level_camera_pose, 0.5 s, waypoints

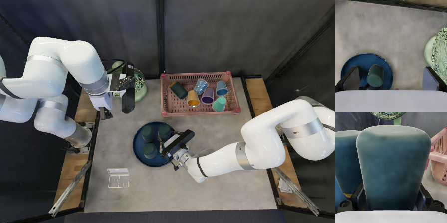R -26 829 263, -61 27 75, 77 0 63, 69. L -235 555 292, -11 99 7, -11 -8 99, 89. Camera 883, -1 90 43, 100 1 0
R494707316439527575577500563069 L441639323489599507489492599089

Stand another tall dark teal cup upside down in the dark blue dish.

R493711316439527574577500563066
